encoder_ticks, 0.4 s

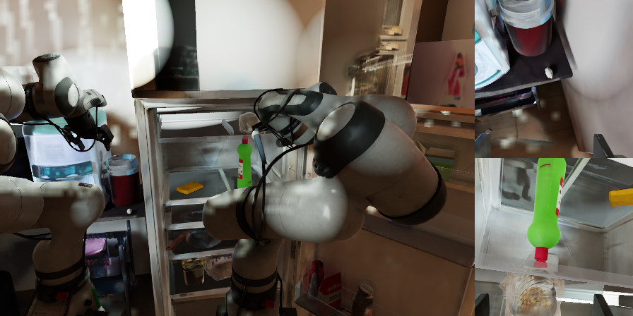R joints 29 -66 -46 -163 -4 160 131, 453 -285 573, 76 45 -46, -54 84 -8, 89. L joints 7 -64 4 -163 -2 128 10, 352 303 518, 50 -1 -87, 0 -100 2, 89. Camera -643 -238 812, 95 4 -30, 5 -100 0
2382,1299,1526,191,2008,3872,3538,89,2132,1323,2095,196,2023,3503,2160,89

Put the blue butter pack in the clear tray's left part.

2273,1184,1601,165,1949,3669,3485,89,2132,1323,2095,196,2023,3503,2160,89
